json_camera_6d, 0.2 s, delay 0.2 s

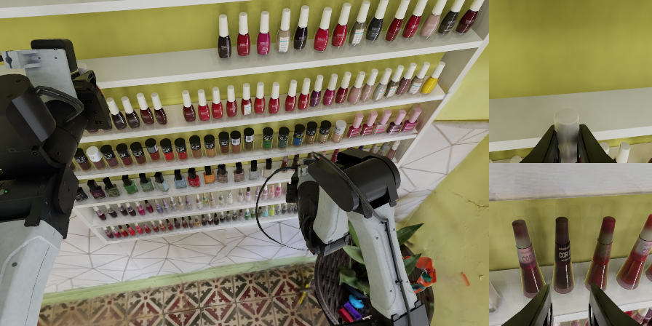R 163 27 897, 1 -64 77, 100 -2 -2, 27. L -258 -137 505, -6 -75 66, 100 -5 4, 15. Camera 677, 0 -57 -82
{"right": {"position": [0.163, 0.027, 0.897], "rotation": [-0.030, -0.769, -0.639, 1.000, -0.018, -0.025], "gripper": 0.027}, "left": {"position": [-0.258, -0.137, 0.505], "rotation": [-0.003, -0.660, -0.751, 0.998, -0.046, 0.036], "gripper": 0.015}}

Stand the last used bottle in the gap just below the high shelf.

{"right": {"position": [0.168, 0.045, 0.868], "rotation": [0.004, -0.794, -0.608, 1.000, 0.018, -0.017], "gripper": 0.028}, "left": {"position": [-0.213, -0.105, 0.542], "rotation": [-0.016, -0.658, -0.753, 0.987, -0.129, 0.091], "gripper": 0.009}}
